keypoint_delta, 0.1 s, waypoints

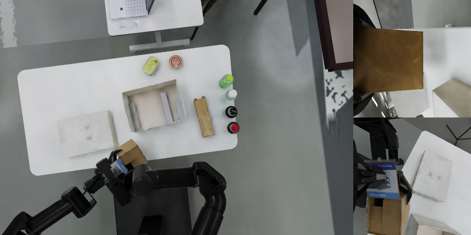R -270 1108 -191, -36 92 15, 80 22 55, 0. L -220 1222 -127, 70 44 56, -47 -30 83, 104. Camera 1366, 1 100 6, 100 -1 0

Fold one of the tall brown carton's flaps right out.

R526492490492496515525499534 L501499499519511468481487536
